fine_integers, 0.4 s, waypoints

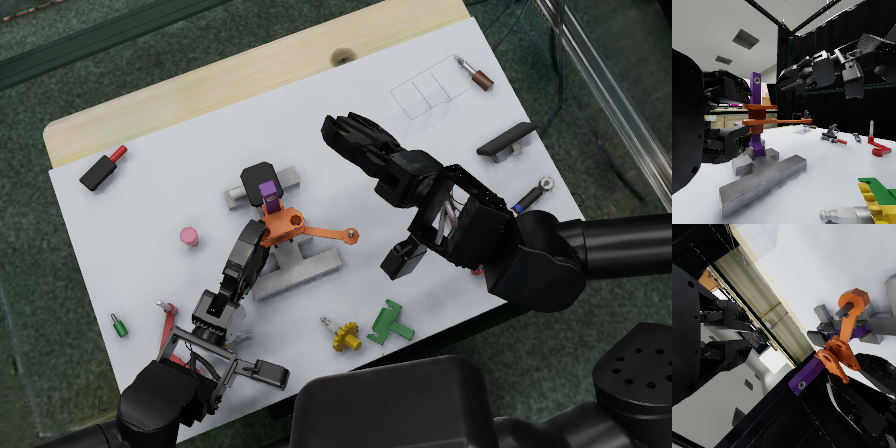R 485 -123 204, 90 35 -27, -10 76 65, 15. L 408 34 111, 69 -73 -4, -4 1 -100, 38. Camera 131 40 1046, 25 -12 -96, -39 -92 1
48544,-12253,20366,3491,18846,7630,1531,40762,3391,11096,-7502,18126,-17679,3804

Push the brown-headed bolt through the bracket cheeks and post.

48529,-12243,20363,3495,18856,7645,1537,40683,3503,11080,-7502,18126,-17679,4831
